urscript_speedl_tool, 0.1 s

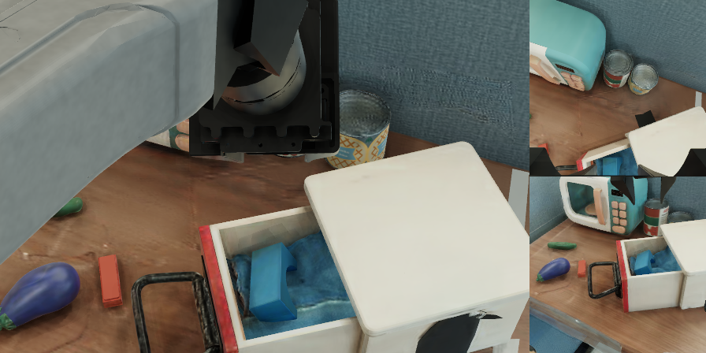R 6 412 372, 10 79 60, 99 -9 -6, 45. Camera 589, 0 76 65, 100 0 0

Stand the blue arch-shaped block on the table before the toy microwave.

speedl(in_tool([-0.021, -0.003, 0.018, 0.12, -0.05, -0.11]), a=5)
rq_move(102)
